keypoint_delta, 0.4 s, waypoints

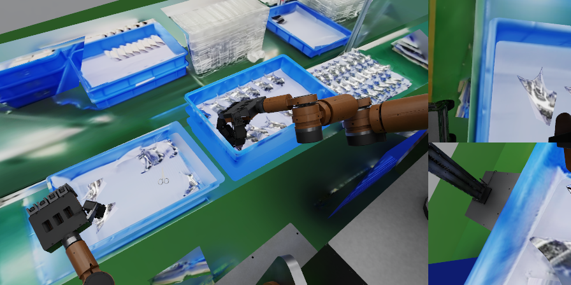R 83 798 621, 13 79 -60, 20 -61 -76, 41, tips -94 -75 148, -97 -114 144, -72 -129 139, -37 -90 42, -19 -109 35. L -439 843 381, 7 95 32, -97 0 23, 80, tips -93 68 154, -124 150 154, -100 171 152, -37 91 42, -18 109 34. Camera 986, 0 79 62, 100 0 0

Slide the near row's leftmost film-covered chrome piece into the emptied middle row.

R487497515493508515492508503t500501501i499499500r500500500l500500499 L500500500504500499495500501t500500500i500500500m500500500r500500500l500500500
